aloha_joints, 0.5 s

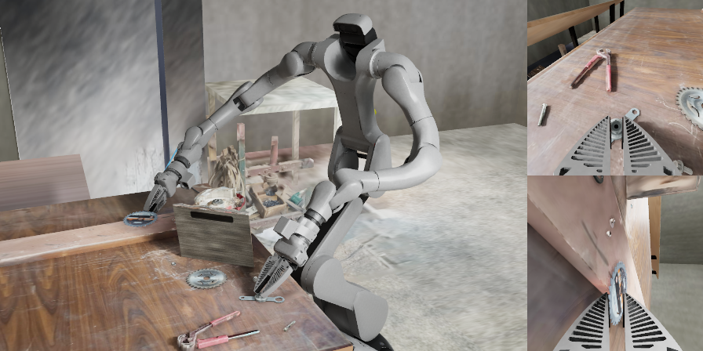R joints -69 -61 -24 -63 -42 32 -14, 452 -406 41, 84 37 -41, 38 16 91, 23. L joints 64 38 21 -101 -54 38 27, 507 262 29, 77 -2 -64, -3 -100 0, 19. Base. Camera 1486 1343 903, -63 -69 -34, -74 67 0
[1.120, 0.662, 0.365, -1.754, -0.949, 0.663, 0.476, 0.16, -1.207, -1.057, -0.427, -1.101, -0.730, 0.553, -0.253, 0.19, 0.000, 0.000, 0.000]

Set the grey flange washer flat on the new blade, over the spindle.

[1.120, 0.664, 0.361, -1.764, -0.961, 0.666, 0.480, 0.06, -1.279, -1.125, -0.361, -1.235, -0.647, 0.507, -0.175, 0.00, 0.000, 0.000, 0.000]
